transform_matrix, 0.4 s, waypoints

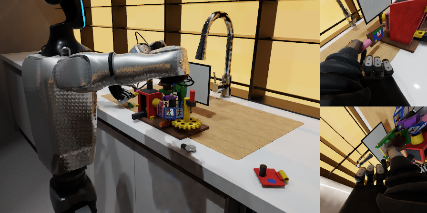R 335 -13 212, 69 0 -73, -51 -70 -49, 25, tips -6 -76 142, -5 -116 143, 3 -82 91, 19 -84 92, 32 -91 85. L 395 233 68, 85 -53 5, 13 11 -99, 14, tips -1 88 136, -1 118 138, 6 89 85, 19 95 85, 32 100 78. Camera -221 -670 378, 60 73 -33, 77 -64 0
right matrix: 0.511 -0.515 0.689 0.335 -0.711 -0.704 0.001 -0.013 0.484 -0.490 -0.725 0.212; gripper: 0.025; thumb: -0.006 -0.076 0.142; index: -0.005 -0.116 0.143; middle: 0.003 -0.082 0.091; ring: 0.019 -0.084 0.092; little: 0.032 -0.091 0.085
left matrix: -0.517 0.127 0.846 0.395 -0.841 0.106 -0.530 0.233 -0.157 -0.986 0.052 0.068; gripper: 0.014; thumb: -0.001 0.088 0.136; index: -0.001 0.118 0.138; middle: 0.006 0.089 0.085; ring: 0.019 0.095 0.085; little: 0.032 0.100 0.078

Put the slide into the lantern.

right matrix: 0.510 -0.515 0.689 0.336 -0.711 -0.703 0.000 -0.013 0.484 -0.490 -0.725 0.211; gripper: 0.028; index: -0.004 -0.115 0.143
left matrix: -0.556 0.152 0.817 0.398 -0.828 -0.019 -0.561 0.220 -0.070 -0.988 0.137 0.069; gripper: 0.000; ring: 0.019 0.095 0.084
